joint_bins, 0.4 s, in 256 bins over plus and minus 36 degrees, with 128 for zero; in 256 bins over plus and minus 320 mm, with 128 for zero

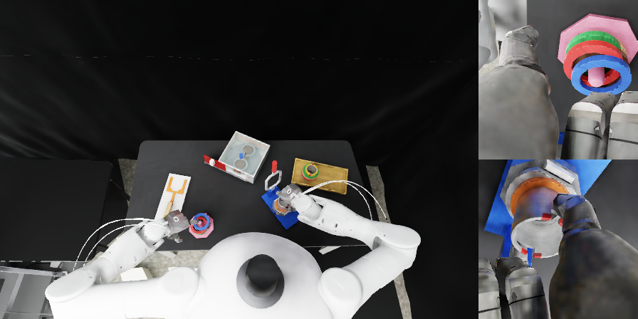R joints 74 -60 -7 112 -119 20 -21, 385 -160 84, 5 -12 -99, -91 -41 0, 52, tips -46 -70 197, -43 -133 197, -18 -80 94, 2 -80 88, 23 -81 82. L joints 64 -95 -8 119 -135 -6 12, 251 296 97, 0 0 -100, 79 -61 0, 85, tips -52 54 197, -52 154 196, -17 77 97, 3 78 91, 24 78 85. Camera 8 50 1295, 45 1 -90, 0 -100 -1

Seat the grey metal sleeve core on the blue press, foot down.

127 128 128 126 129 127 130 162 127 129 128 128 128 128 128 128 128 128 128 128 128 128 128 128 128 128 128 128 128 128 236 128 128 128 128 128 128 128 128 128 128 128 128 128 128 128
